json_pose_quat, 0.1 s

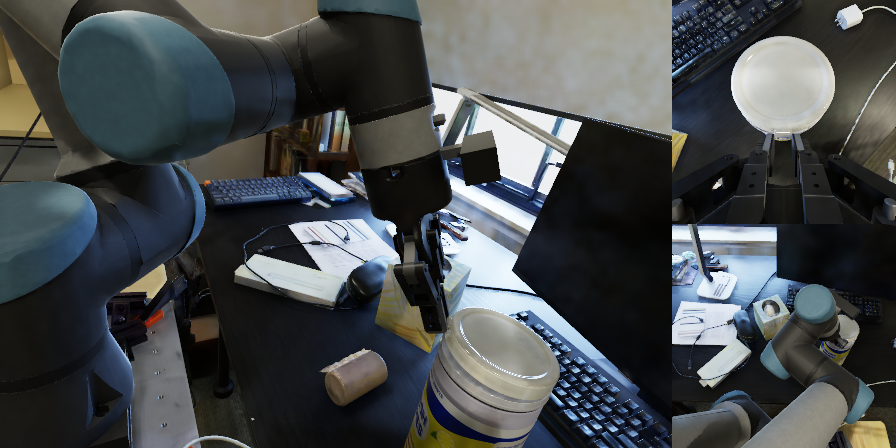R 347 -155 230, 29 -31 -91, -73 -68 0, 16. Camera 85 -367 448, 48 77 -41, 87 -46 14
{"arm": {"position": [0.347, -0.155, 0.230], "rotation": [0.086, 0.894, -0.392, 0.198], "gripper": 0.016}}

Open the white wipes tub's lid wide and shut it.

{"arm": {"position": [0.346, -0.155, 0.226], "rotation": [0.090, 0.893, -0.391, 0.204], "gripper": 0.000}}
